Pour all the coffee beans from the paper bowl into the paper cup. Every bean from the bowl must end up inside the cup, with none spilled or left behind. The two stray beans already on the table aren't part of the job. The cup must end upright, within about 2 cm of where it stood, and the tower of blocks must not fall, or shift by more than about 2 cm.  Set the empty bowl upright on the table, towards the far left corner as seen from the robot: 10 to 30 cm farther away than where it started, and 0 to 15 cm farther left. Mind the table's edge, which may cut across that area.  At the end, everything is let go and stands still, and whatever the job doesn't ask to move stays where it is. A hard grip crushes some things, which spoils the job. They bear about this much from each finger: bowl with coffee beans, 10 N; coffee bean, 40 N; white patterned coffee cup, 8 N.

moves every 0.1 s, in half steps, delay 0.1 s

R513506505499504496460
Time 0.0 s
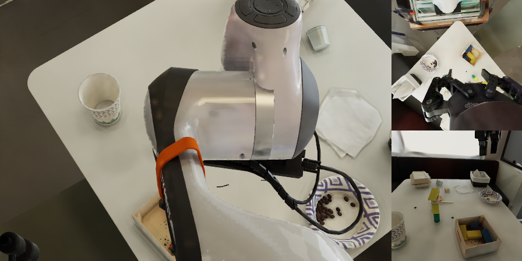C568 R515706316497599484401500516088e519606212

R525514507496506489460
R548530516494514480460
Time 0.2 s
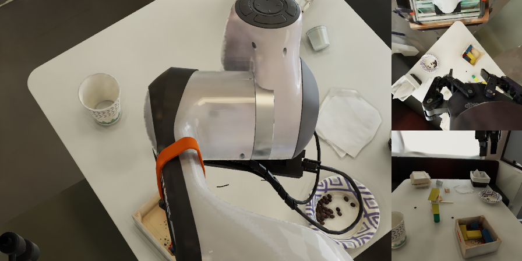C568 R516706316498599484401500516080e519606212

R566544526492518472460
R572556536491522467460
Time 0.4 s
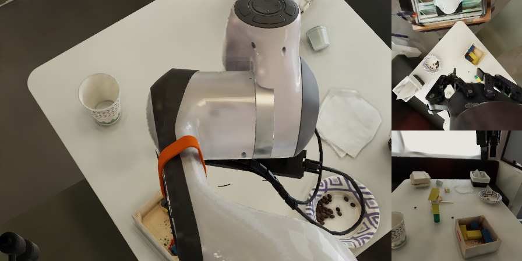C568 R519708316501598482402505519061e519606214

R572564544491522465466
R568568547491520465476
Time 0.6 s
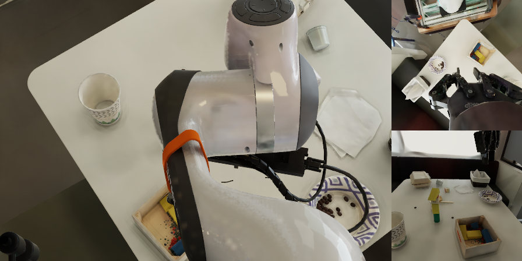C568 R524712318508598479404513524042e519606218

R563570548493520468485
R559572548493520468494
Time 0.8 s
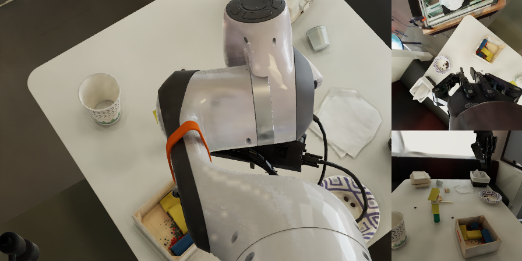C568 R529718320515596476406521528025e519607225

R559574548495520468500
R557576547495520468500
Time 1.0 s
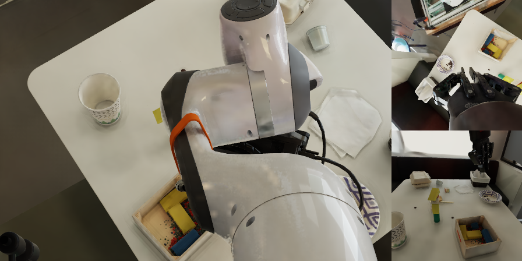C568 R533723322521594473410529531022e520608232

R556578545494520470500
R554580544494520470500
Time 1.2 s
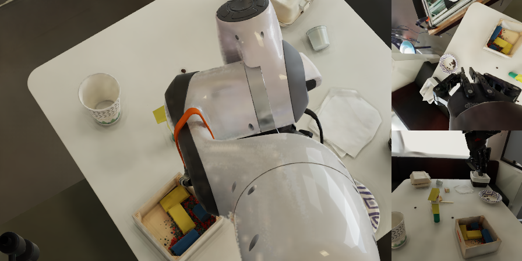C568 R537729324526592470414536535022e521609239

R552582542494520470500
R553584540492520470500
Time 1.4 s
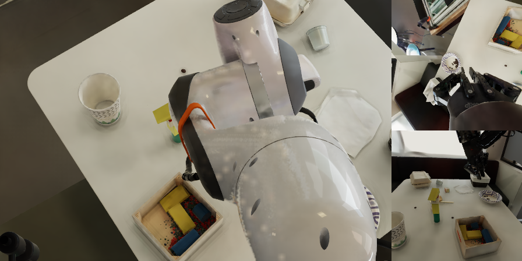C568 R541734325531589467418543538022e521611246

R553584538493520468500
R554584532491520467500
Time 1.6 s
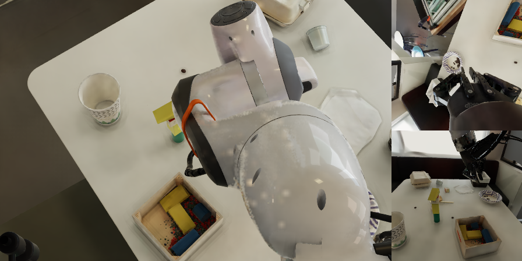C568 R544741327536586464423549541022e522615253

R553584528491522465500
R539556521492516472500
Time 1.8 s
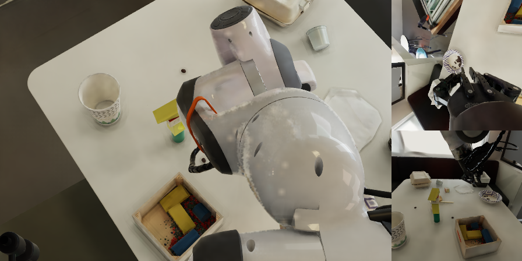C568 R548747329540583460429555544022e523619260

R535550516492514472500
R532542513492514472500
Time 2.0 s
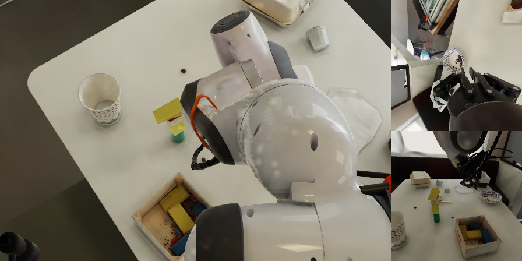C568 R550753329542580457434560545022e524623266

R532538511494514472500
R527526510494510478500
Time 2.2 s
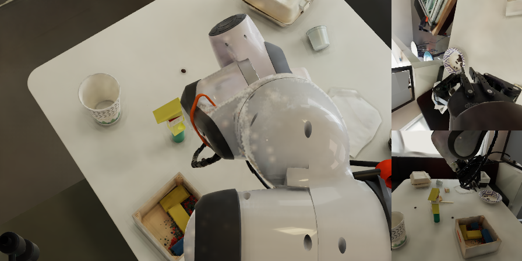C568 R552757330545576454439564546022e523626270

R523522507496508481500
R522518503496506483500
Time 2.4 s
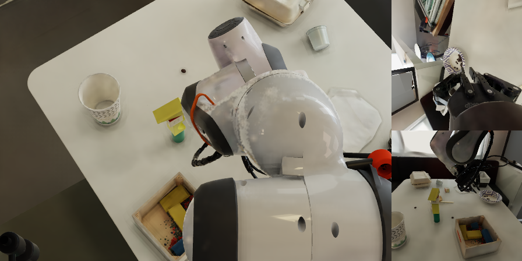C568 R553760330547574452443567547022e523629273

R522514501497506485500
R520512500497504485500
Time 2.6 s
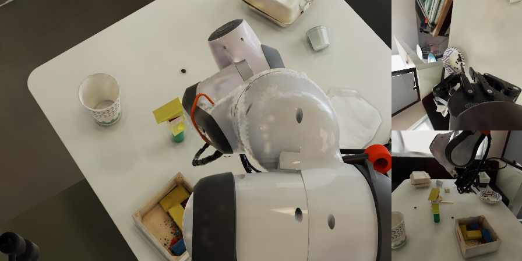C568 R554762330548573450445569548022e523631275

R520510500497504487500
R518508502497504487500
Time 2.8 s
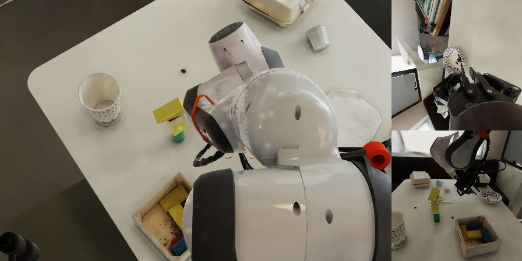C568 R555763329548572450447570548022e523632277

R518508502497504487500
R518508502497504487500
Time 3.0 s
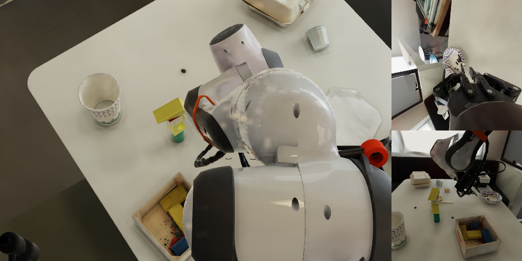C568 R556765329549571449448571548022e523633278

R514502501498502489500
R512498503498500489500
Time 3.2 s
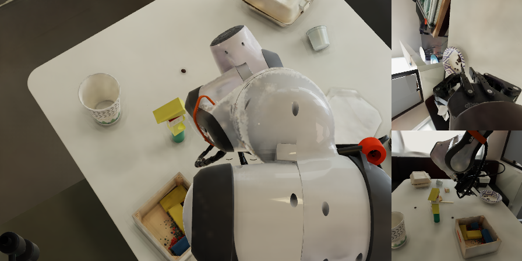C568 R557766329549570448450572548022e523634279

R509492504498500491500
R509490506500500492500
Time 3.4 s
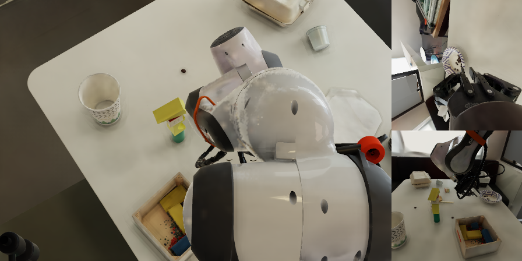C568 R557767328549569447450572548022e523635279

R509490504500500492500
R509490504500500492500
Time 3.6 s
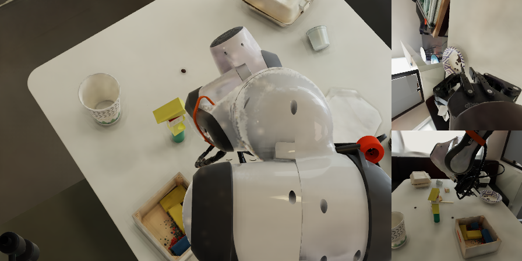C568 R557766329550569448451572548022e523635279

R508492502499500494500
R503496503
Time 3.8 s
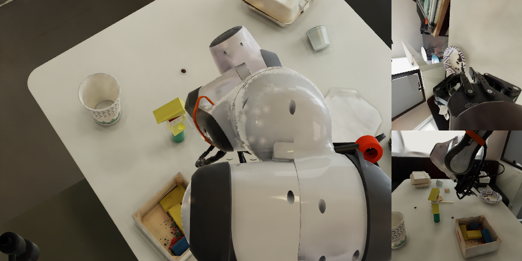C568 R558766329551568448452573548022e523635279

hold
hold
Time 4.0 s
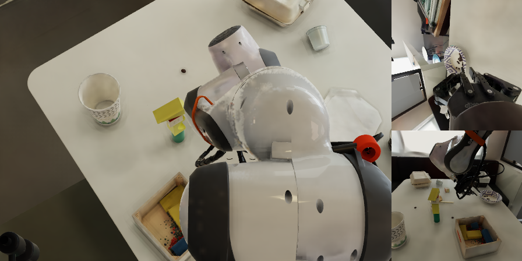C568 R558765329552568447453574548022e522635279

hold
hold
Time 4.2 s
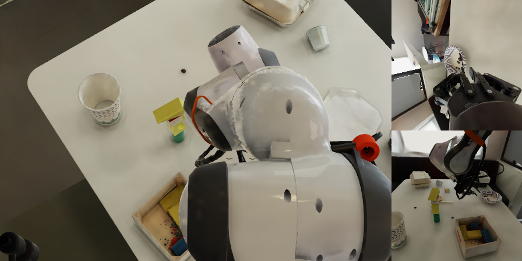C568 R558765329552567447453574548022e522635279

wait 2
R510508492
R519518486500502502500
R529528478
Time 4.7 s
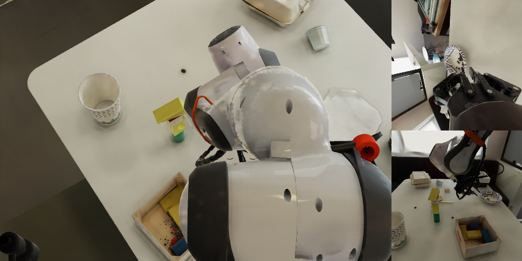C568 R558766329552567447453574548022e522635280

R530536474
R523534478502502502500
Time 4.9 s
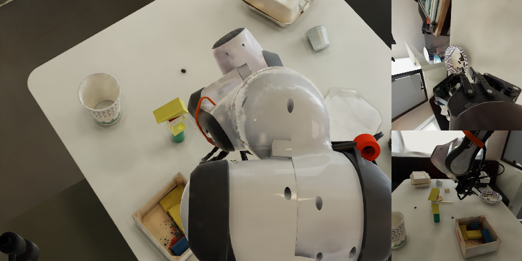C568 R561767328552566446454575548022e523636280

R519534479
R514530483
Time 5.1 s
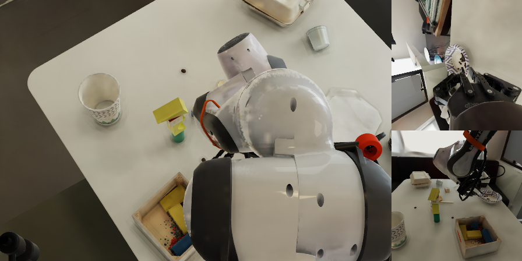C568 R563769326552565445455576547022e523637281

R512528482505500505500
R507524485505500505500
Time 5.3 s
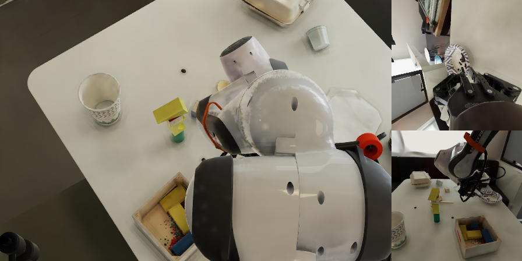C568 R564770325552565445455576547022e524638281

R507522485505498505500
R507522487505498505500
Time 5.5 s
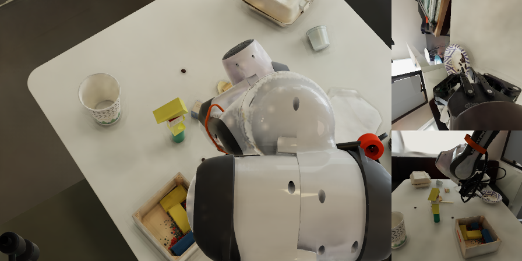C568 R565771324552565444455576547022e524638282

R507522485505498505500
R510524484505500505500
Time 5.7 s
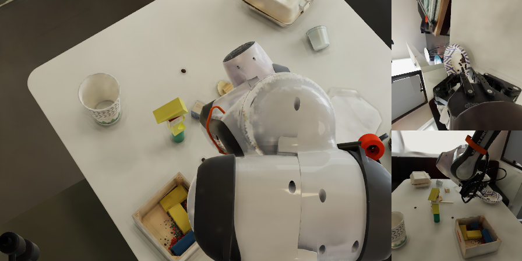C568 R565772323552565445455576547022e524638282

R507520487505500505500
R504516491505500503500
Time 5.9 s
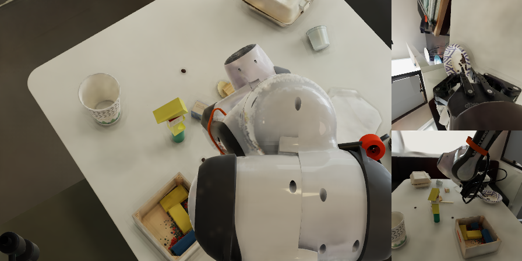C568 R566773323552565444455576547022e524638282

R501514494505500503500
R499512496505500505500
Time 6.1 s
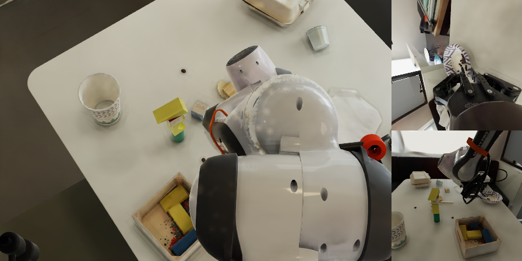C568 R566773322552565444455576547022e525638282

R497510495505500505500
R497510495505498505500
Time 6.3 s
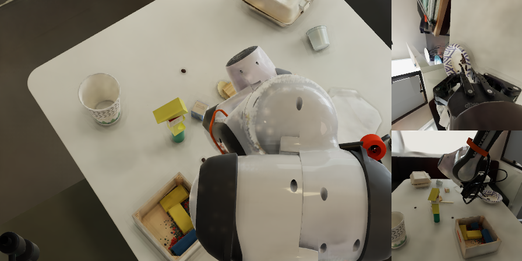C568 R566774322552565444455576547022e525639282

R497508495505500505500
R499504496
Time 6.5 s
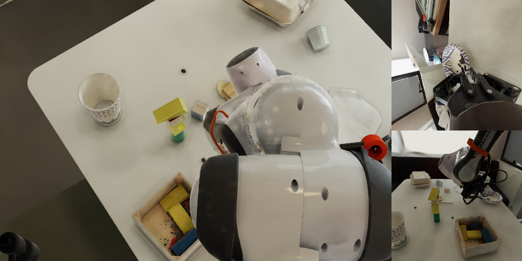C568 R566775322551566445454575548022e525639282

R499498496
R498494498
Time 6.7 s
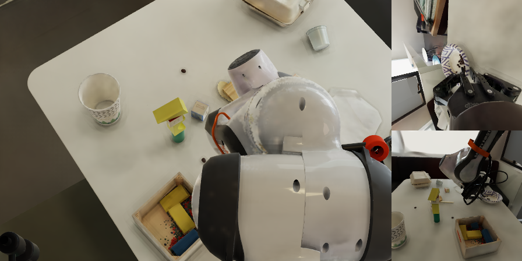C568 R567776322551567446454574548022e525638282

R496492499
R496492501
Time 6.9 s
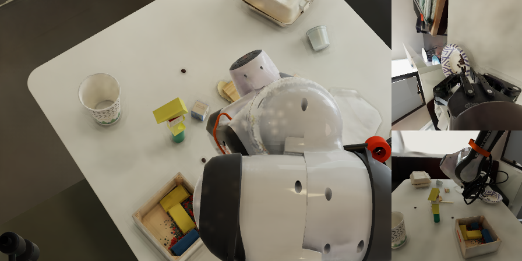C568 R567776322550567446454574549022e526638282

R496496501
hold
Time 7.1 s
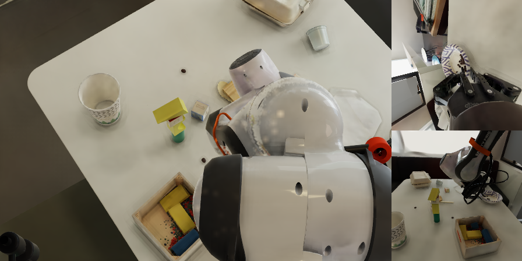C568 R566775322550568446453574549022e526637281

hold
hold
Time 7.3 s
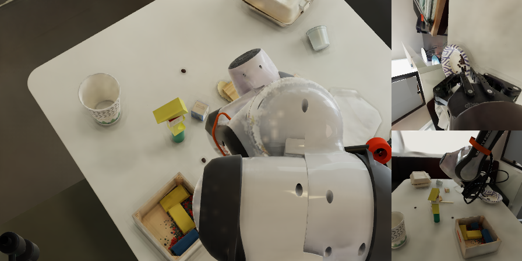C568 R566775322550568446453573549022e526637281

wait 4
R500502500500500498487
R500500500500500498487
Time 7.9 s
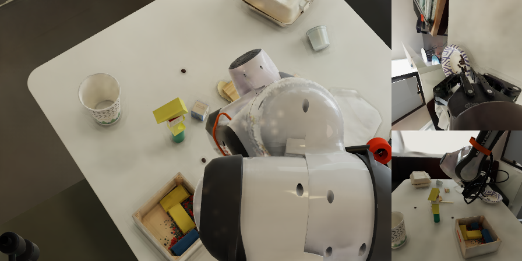C568 R566775322550568446453573549020e526637281

R500500500500500500490
hold
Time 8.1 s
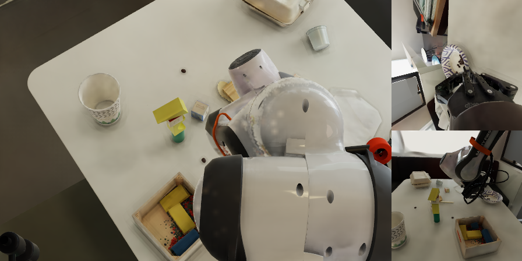C568 R566775322550568446454574549010e526637281

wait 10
R500494500
R498488500
R491468502
R483448503
R469424503
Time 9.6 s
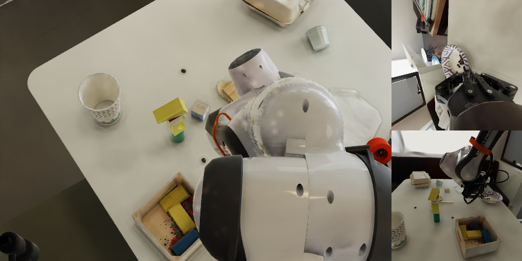C568 R566774322550568447454573550010e526637280

R454408503498498500500
R441404500496496501500
